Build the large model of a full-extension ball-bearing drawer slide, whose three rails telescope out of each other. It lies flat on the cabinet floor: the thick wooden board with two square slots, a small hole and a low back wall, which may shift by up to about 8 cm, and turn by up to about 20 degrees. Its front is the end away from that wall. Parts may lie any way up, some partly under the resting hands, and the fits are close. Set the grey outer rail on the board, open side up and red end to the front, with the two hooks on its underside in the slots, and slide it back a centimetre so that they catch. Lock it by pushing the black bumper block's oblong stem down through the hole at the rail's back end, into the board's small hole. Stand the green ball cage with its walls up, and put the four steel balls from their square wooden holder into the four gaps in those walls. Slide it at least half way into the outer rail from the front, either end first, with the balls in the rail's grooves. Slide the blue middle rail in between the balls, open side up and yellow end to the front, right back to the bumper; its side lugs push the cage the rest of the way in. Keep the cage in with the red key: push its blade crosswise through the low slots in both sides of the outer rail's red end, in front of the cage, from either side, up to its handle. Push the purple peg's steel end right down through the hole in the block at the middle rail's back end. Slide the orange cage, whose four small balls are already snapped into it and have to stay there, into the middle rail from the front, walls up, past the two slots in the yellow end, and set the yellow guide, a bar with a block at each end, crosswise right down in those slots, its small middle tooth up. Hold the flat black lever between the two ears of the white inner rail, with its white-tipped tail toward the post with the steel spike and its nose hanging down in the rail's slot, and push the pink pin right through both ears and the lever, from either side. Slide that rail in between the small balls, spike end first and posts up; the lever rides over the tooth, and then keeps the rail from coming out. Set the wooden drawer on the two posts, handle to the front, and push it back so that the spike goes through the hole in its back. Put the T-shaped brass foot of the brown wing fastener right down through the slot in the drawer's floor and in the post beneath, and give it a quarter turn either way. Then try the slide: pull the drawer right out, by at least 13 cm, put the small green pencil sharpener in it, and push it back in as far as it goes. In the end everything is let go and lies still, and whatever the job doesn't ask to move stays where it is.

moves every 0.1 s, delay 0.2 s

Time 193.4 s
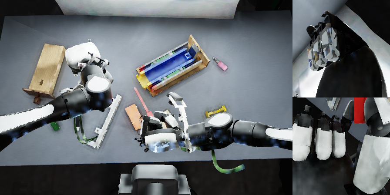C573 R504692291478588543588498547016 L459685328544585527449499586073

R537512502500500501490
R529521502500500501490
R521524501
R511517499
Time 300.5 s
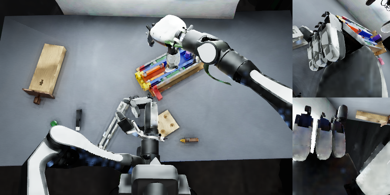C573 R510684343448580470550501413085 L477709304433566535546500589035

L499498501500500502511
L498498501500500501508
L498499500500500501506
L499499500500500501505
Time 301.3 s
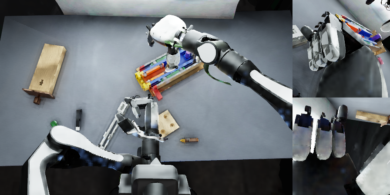C573 R510684343448580470550501413085 L478709304434567535546500589047

L495475509498504498500
L481471523
L471476533496503502500
L469483535493505504500
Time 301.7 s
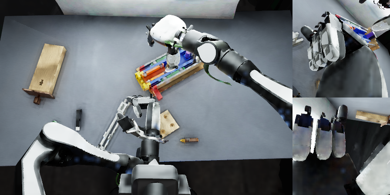C573 R510684343448580470550501413085 L479703305438569536552502585047

L474488531492506503500
L477491530490509503500
L479494532488512503500
L481497530487513502500
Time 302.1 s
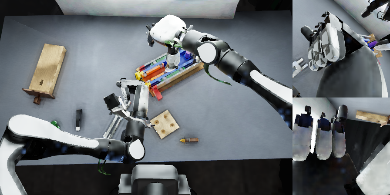C573 R510684343448580470550501413085 L470698317438570534558512581048

L481497528488513502500
L485497523488514500496
L488498520488514499500
L490497517489515499500
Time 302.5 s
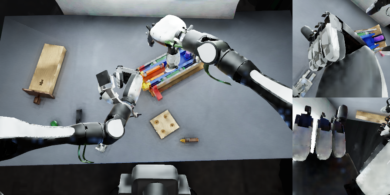C573 R510684343448580470550501413085 L466697327443575533572527564048

L491497516490515497500
L495495512491515496500
L499494509493515495500
L501495505494511494500
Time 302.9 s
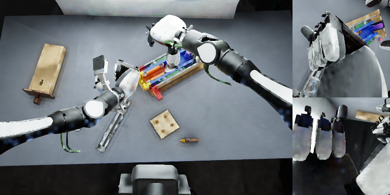C573 R510684343448580470550501413085 L466697333453582533585533540048

L500495504497509497500
L506493500498511495500
L511492497497514492500
L515489494496513488493
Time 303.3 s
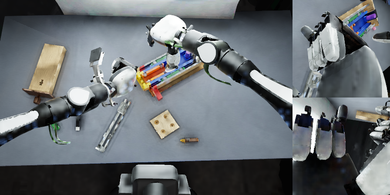C573 R510684343448580470550501413085 L467696334464587534593530523048

L515485494498513487493
L510477496502513487492
L505472497504512485495
L487481490505506488495
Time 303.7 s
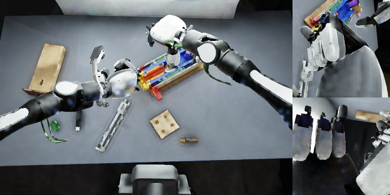C573 R510684343448580470550501413085 L474690332484591538599516502043

L472491481505502492500
L473499484501499497500
L477503481500499498500
L477505478502499498500
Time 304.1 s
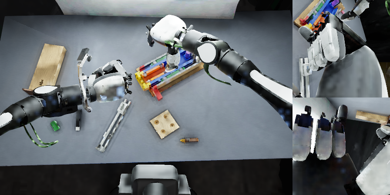C573 R510684343448580470550501413085 L469684328500589546600503494038

L474511471501499498500
L473511472
L474512473500498499500
L475513473
